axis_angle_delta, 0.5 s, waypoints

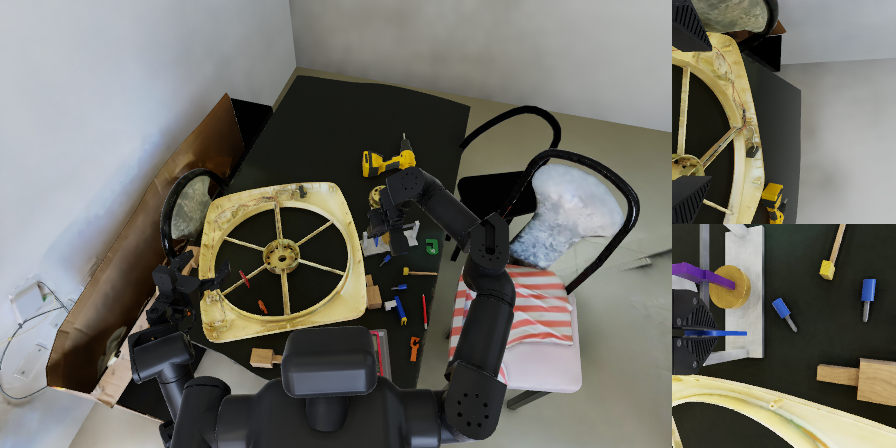R 586 -163 127, 29 5 -96, -18 98 0, 5. L 481 329 220, 92 -28 -27, -29 -96 2, 108. Camera -105 -22 1185, 57 -1 -82, -4 -100 -2

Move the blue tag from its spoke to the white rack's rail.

right position: 0.7 0.2 -0.1; gripper: 0.0
